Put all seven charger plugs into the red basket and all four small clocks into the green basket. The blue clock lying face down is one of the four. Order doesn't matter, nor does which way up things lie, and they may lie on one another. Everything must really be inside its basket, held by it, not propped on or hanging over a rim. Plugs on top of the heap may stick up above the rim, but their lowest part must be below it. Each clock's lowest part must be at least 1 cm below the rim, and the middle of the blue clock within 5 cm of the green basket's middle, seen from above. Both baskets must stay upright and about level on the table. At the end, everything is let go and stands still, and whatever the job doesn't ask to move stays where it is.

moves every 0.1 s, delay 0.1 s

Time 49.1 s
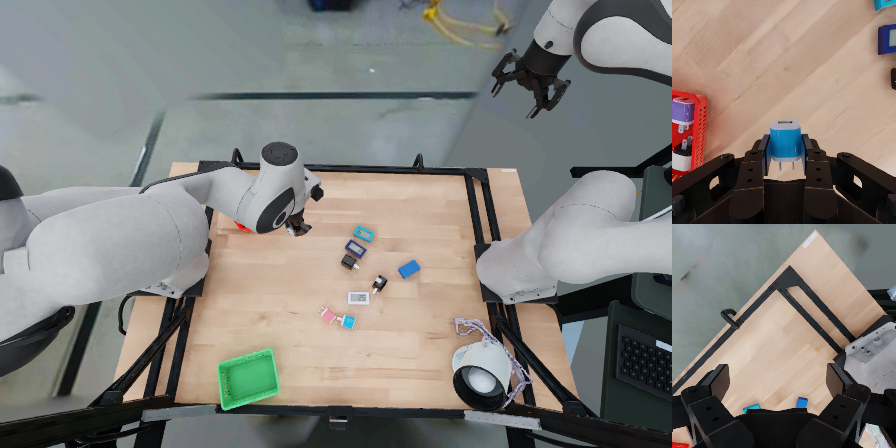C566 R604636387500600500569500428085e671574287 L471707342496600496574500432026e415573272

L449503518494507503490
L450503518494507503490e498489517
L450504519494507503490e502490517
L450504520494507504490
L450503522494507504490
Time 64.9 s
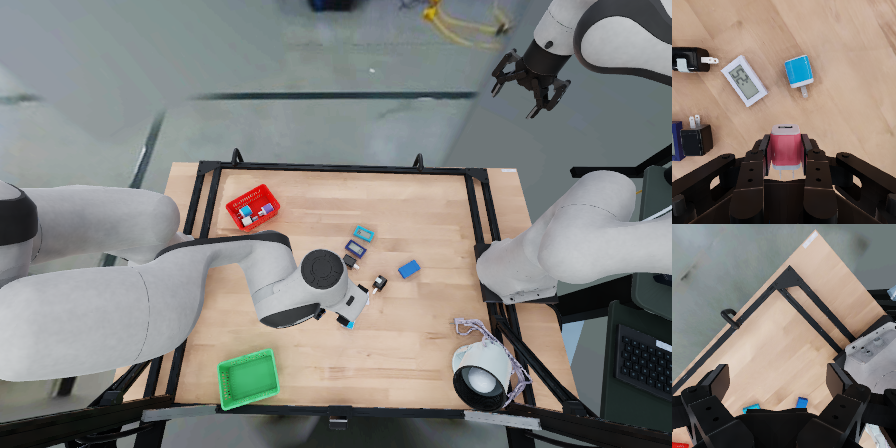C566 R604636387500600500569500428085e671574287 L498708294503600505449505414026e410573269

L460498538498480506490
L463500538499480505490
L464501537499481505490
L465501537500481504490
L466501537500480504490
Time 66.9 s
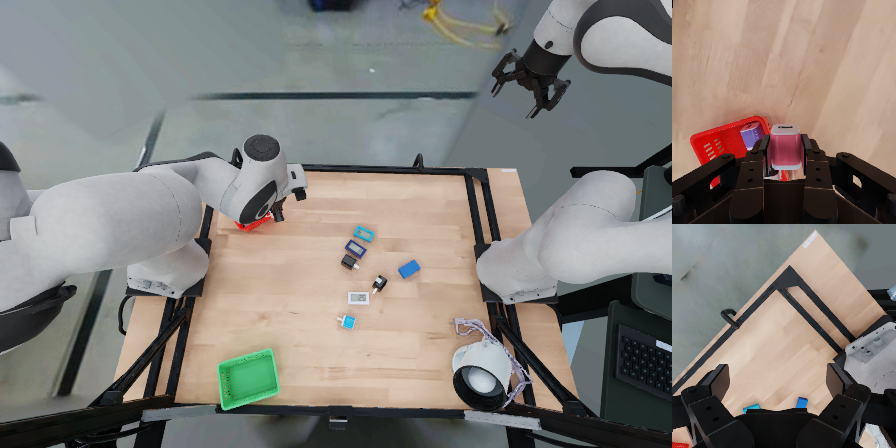C566 R604636387500600500569500428085e671574287 L457707359491599509537512408026e418570277

L468505534501480501490e527503512
L470507533502481501490
L473513528501484502490
L476518524501486502490
L485516514500491501490
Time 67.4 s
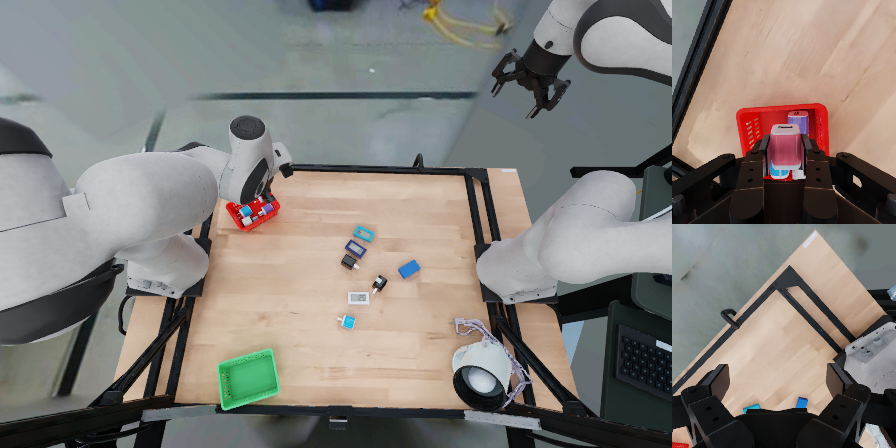C566 R604636387500600500569500428085e671574287 L448709371488599511553516417026e426571282

L494520505498494499490
L501522500497497498490
L503520497497498498490e515495531
L504519496496499498490e514497529
L504516497497499498490
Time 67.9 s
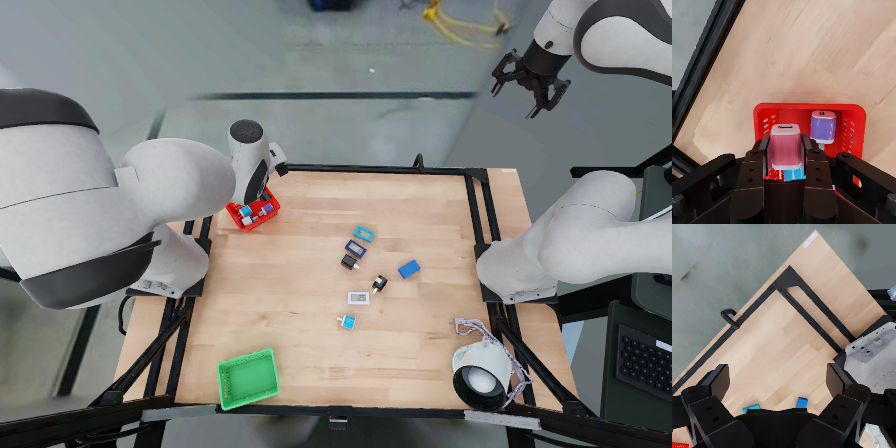C566 R604636387500600500569500428085e671574287 L444715373486598511557517420026e434572289

L504515498497500498490
L504511498497500498490
L505510498497500497490
L505510497497499497490
L505510497497499497490e507500513
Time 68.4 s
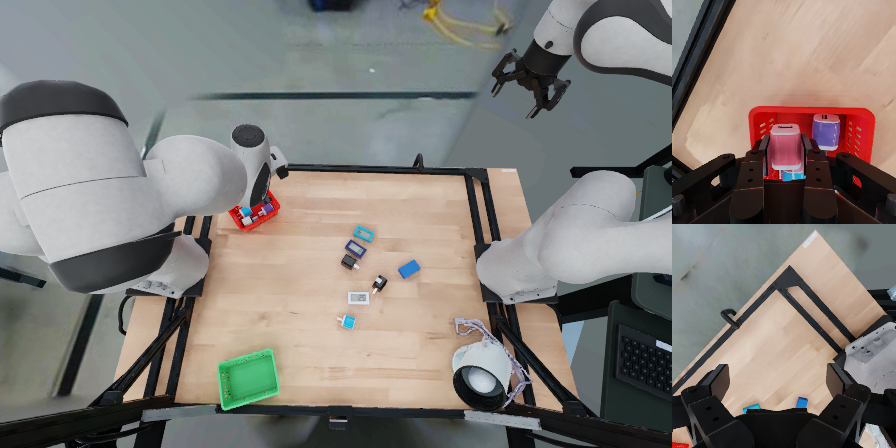C566 R604636387500600500569500428085e671574287 L444719373485598511557518420026e438573293

L505509497497499497490e506501511
L505507498498500498490
L504505499
L503504500
L502503501
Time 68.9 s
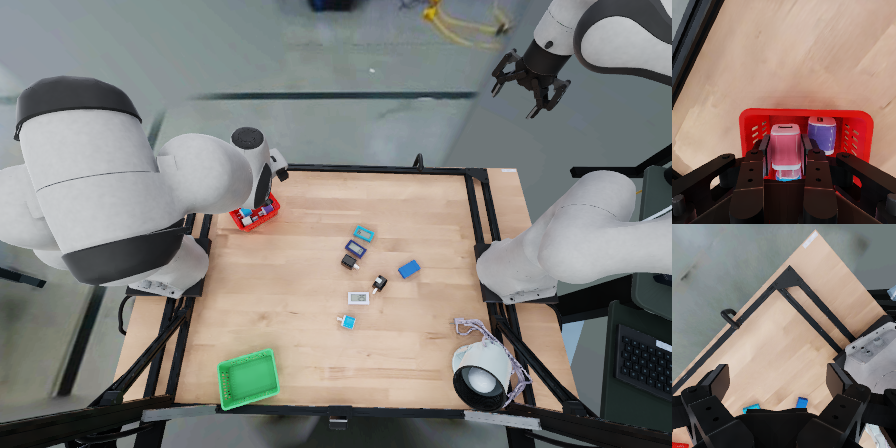C566 R604636387500600500569500428085e671574287 L444721372487599509557515420026e440574295

L502502501
L502502501499500499514
L503501501499500499507
L502501501499500499507
L502501500
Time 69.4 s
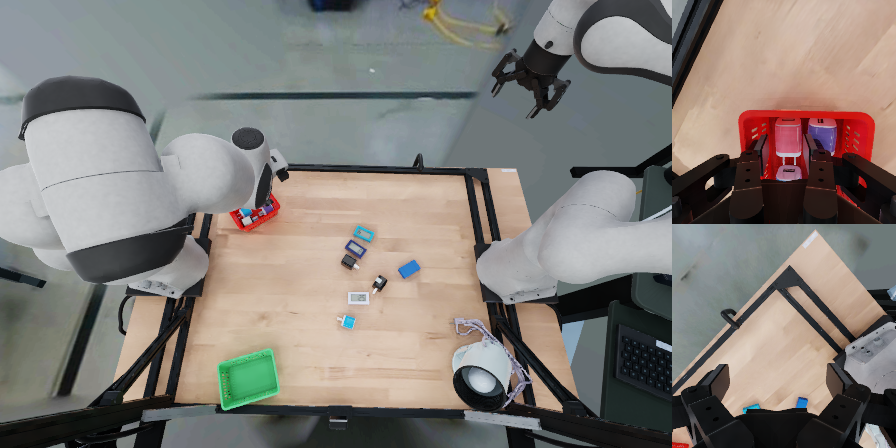C566 R604636387500600500569500428085e671574287 L444722373487599509557515419034e441574296

L501501499
L501500498
L501500498
L501500498
L501500498
L501500498
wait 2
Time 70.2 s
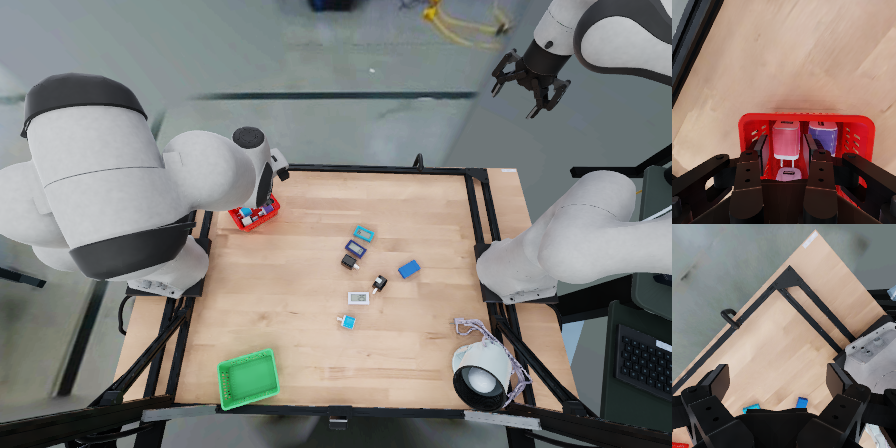C566 R604636387500600500569500428085e671574287 L445722373487599509557515419033e441574297

hold
hold
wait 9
L501483498
L504467496
L514461487498507500514
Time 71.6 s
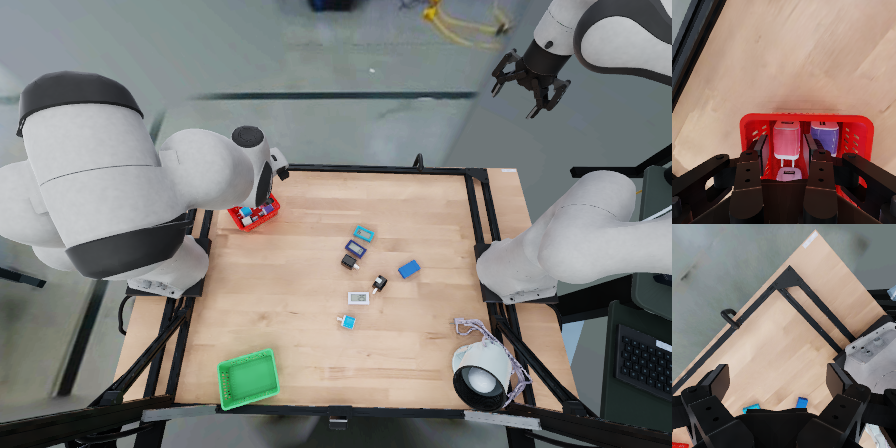C566 R604636387500600500569500428085e671574287 L445719374488599510557515419033e438573295

L524463475496513501514
L531476468496518501519
L534484467497519502511
L535491470499519503508e484506470
L536494472499520503500e490507476
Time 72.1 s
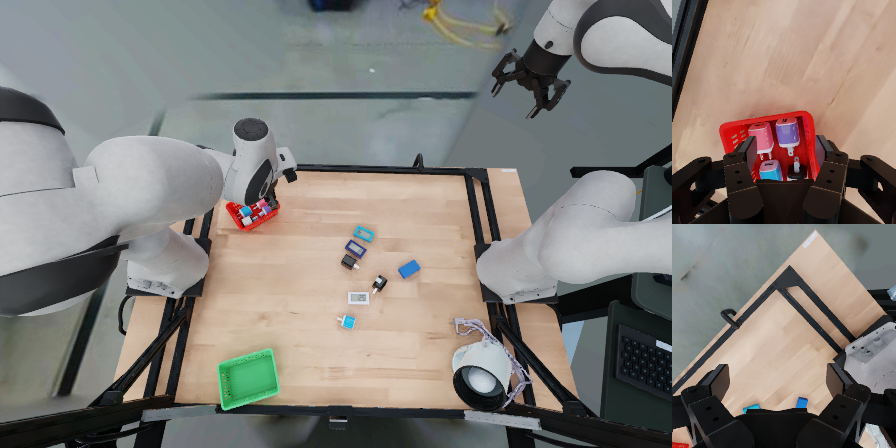C566 R604636387500600500569500428085e671574287 L457711362492600506537508408055e425569285

L538494474499521502500
L539495475499522502500
L540496474498522502500
L541497472498522502500
L541498471498522501500
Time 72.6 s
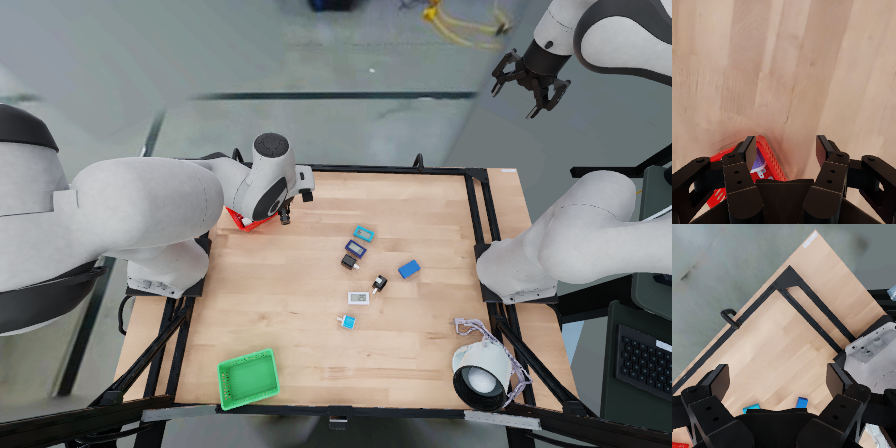C566 R604636387500600500569500428085e671574287 L470711353494600506512507401055e423569283

L542498470497522501500
L541498469497522501500
L541498470497522501500
L541499471498522500500
L541499473498522500500
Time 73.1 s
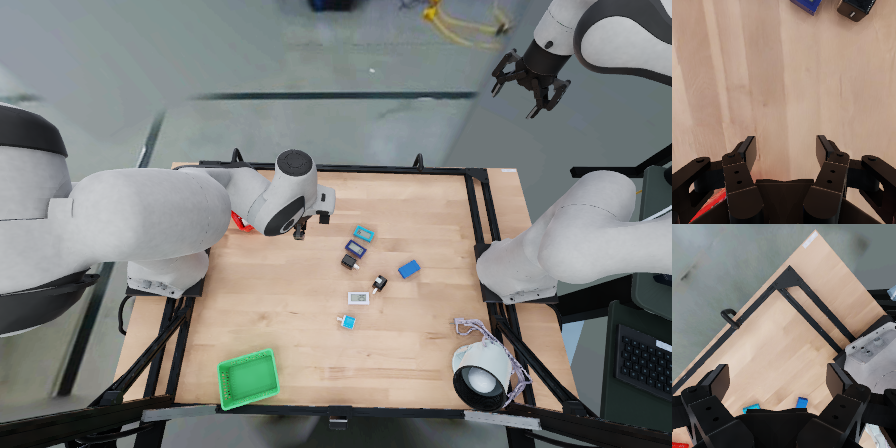C566 R604636387500600500569500428085e671574287 L482711342496600504488504401055e423569283

L541499474498522500500
L542499475498522500500
L542499475498522500500
L542500474499522500500
L540501475499521500500
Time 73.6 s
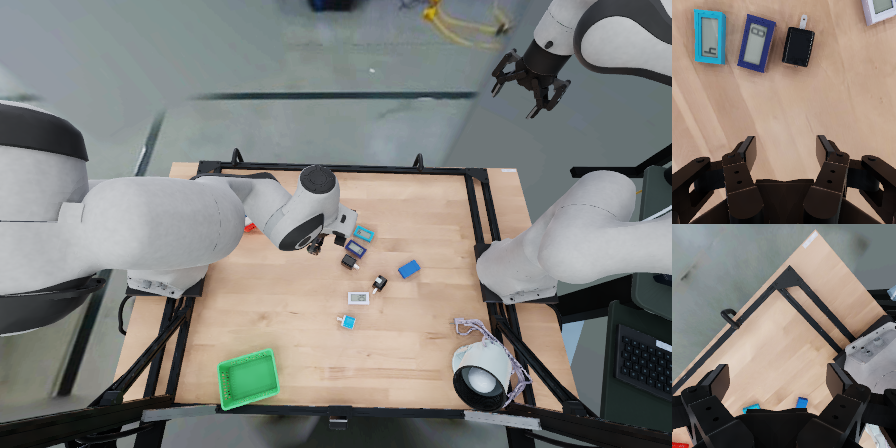C566 R604636387500600500569500428085e671574287 L497711331499600502463502407055e426570283

L536502477500520501500
L528503483500516502500
L523505488501514502500
L518508492502512503500
L515509494502511503500
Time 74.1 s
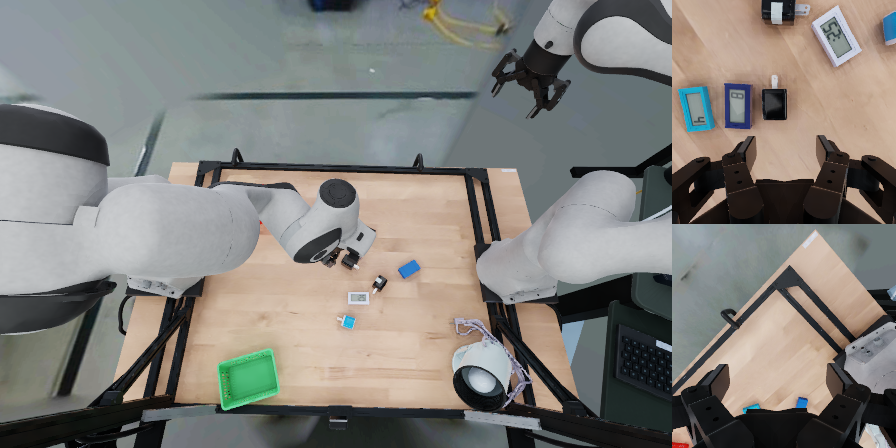C566 R604636387500600500569500428085e671574287 L507711322502600499445501416055e429572284

L512510495502509503500
L510509497502507503500
L508510498502506503500
L508511498502506503500
L507512498502505503500
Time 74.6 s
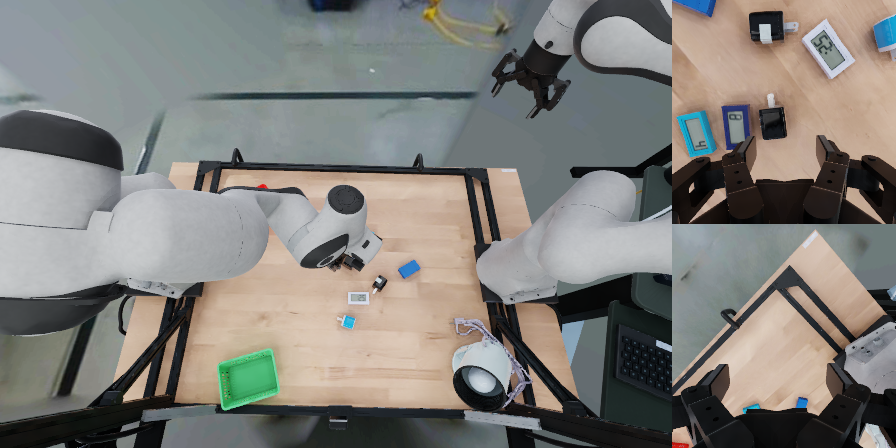C566 R604636387500600500569500428085e671574287 L511713320502600499438501421055e432573283

L507513498502505503500
L506512499502504503500
L504510500502503503500
L503508501502502502500
L502507501502501502500
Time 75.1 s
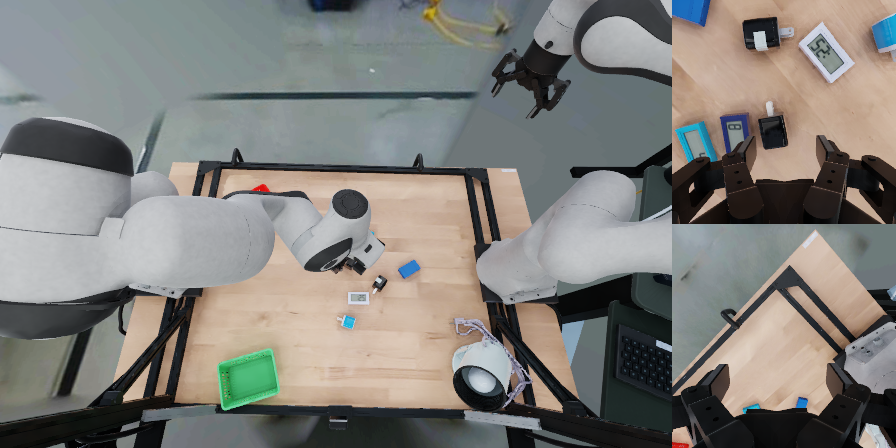C566 R604636387500600500569500428085e671574287 L512714319502600499435501424055e433575282

L502507501
L502507501
L501507501
L501505501
L500503501
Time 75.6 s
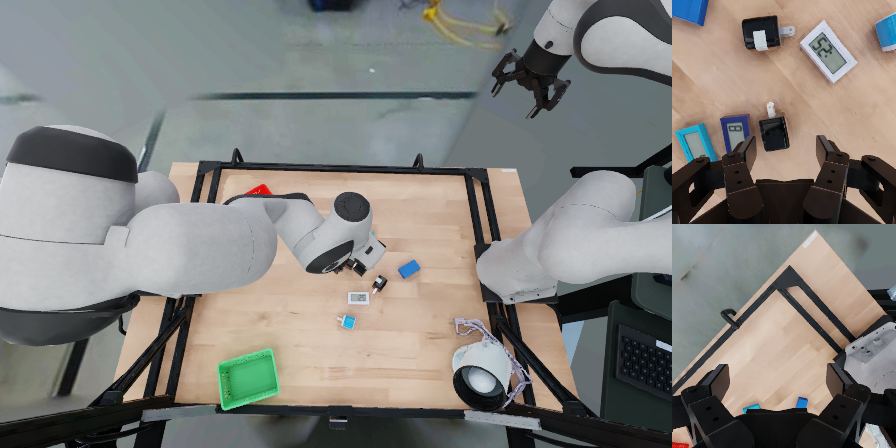C566 R604636387500600500569500428085e671574287 L512716319501600501434501425055e434576281

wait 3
L500498499
L499498499
L499498499
L499498499
L499498499
L499498499
L503505503499495500491
L506512508499490500491
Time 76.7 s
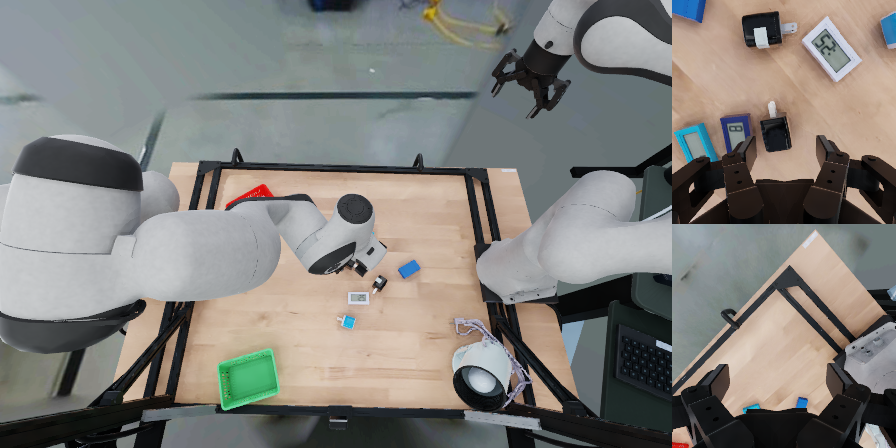C566 R604636387500600500569500428085e671574287 L513717320500600501435501424051e436578280

L506512508499490500494
L505518508500490501494
L504521505502491501494
L504520503502492501500
L503521502503495501500
